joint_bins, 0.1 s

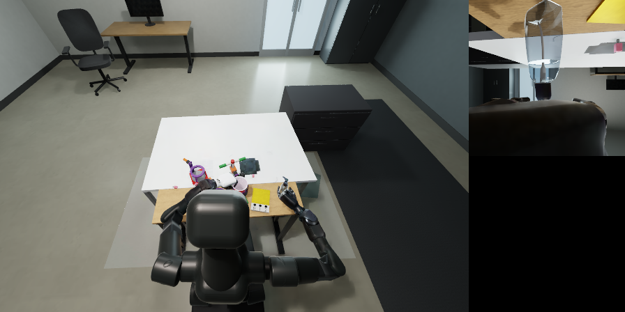R joints -11 -54 18 2 -124 9 -37, 466 -334 138, 94 -7 -34, 8 100 0, 57, tips -55 85 167, -60 158 180, -50 91 113, -69 94 108, -86 95 101. L joints -51 24 -35 -6 38 -3 -41, 463 -21 147, 10 -18 -98, 50 -84 20, 5, tips -4 123 149, -3 155 158, 16 107 102, 27 112 103, 43 113 105. Camera -95 -35 1141, 63 1 -78, 2 -100 0

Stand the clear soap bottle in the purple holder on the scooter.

128 128 128 128 128 128 128 190 128 128 128 128 128 128 128 128 128 128 128 128 128 128 128 125 128 129 127 126 130 126 4 128 128 128 128 128 128 128 128 128 128 128 128 128 128 128
